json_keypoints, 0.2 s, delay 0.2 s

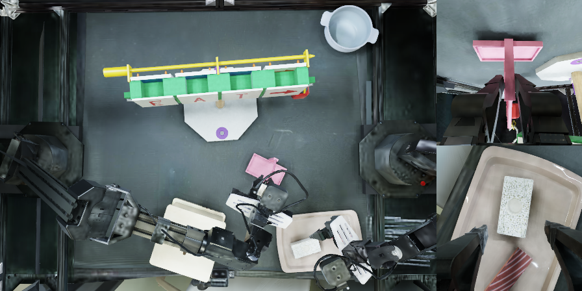R -225 -254 60, -25 48 -84, 89 46 0, 58. L -53 -115 71, 68 -27 -68, 39 92 2, 11. Camera 4 -9 862, 4 1 -100, 0 -100 -1
{"right": {"points": [-195.5, -311.5, 160.8, -259.8, -272.3, 59.6, -190.2, -236.4, 59.5]}, "left": {"points": [-135.0, -82.7, 151.9, -46.8, -101.0, 71.1, -58.8, -129.5, 70.4]}}

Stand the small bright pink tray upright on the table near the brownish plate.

{"right": {"points": [-187.3, -316.9, 136.1, -251.5, -283.7, 32.6, -183.8, -243.9, 33.2]}, "left": {"points": [-136.0, -81.8, 142.5, -49.6, -105.2, 61.9, -57.4, -123.6, 61.4]}}
